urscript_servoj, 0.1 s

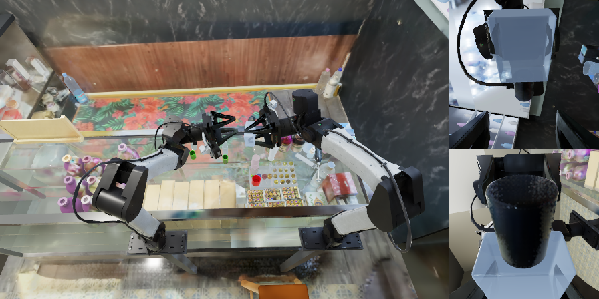R joints 24 81 64 -11 -71 70, 247 -23 317, -13 98 -16, -9 -17 -98, 49. L joints -23 89 44 62 61 70, 295 29 307, 10 -99 14, -9 -15 -99, 57. Camera -186 48 922, 54 1 -84, -2 -100 -3
servoj([0.4245, 1.4083, 1.1181, -0.1994, -1.2379, 1.2201]) # right
rq_move(129) # right
servoj([-0.3938, 1.5585, 0.7655, 1.0783, 1.0607, 1.2184]) # left
rq_move(108) # left

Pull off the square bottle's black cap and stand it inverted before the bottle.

servoj([0.4238, 1.4127, 1.1232, -0.2040, -1.2340, 1.2176]) # right
rq_move(243) # right
servoj([-0.4716, 1.6613, 0.8834, 1.0582, 1.0167, 1.2300]) # left
rq_move(105) # left
